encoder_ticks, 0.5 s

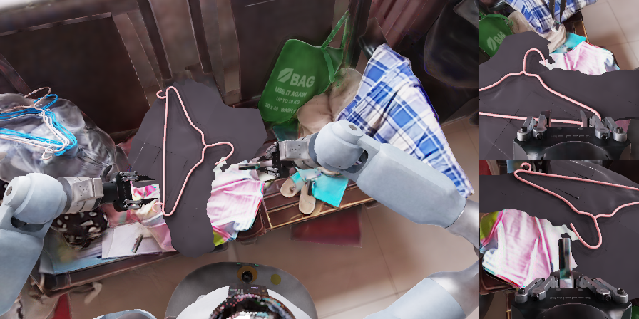R joints 38 40 -63 111 45 -40 -49, 420 -9 361, 7 52 -85, 98 13 16, 17. L joints 139 -14 -122 -126 -40 29 67, 326 257 395, 28 -54 -79, -95 -24 -17, 46. Camera 132 20 1319, 30 2 -95, 7 -100 0
2486,2505,1331,3314,2556,1597,1491,17,3633,1885,660,615,1591,2373,2806,46

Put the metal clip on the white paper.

2573,2608,1227,3355,2796,1576,1762,4,3628,2118,635,670,1646,2439,2827,46
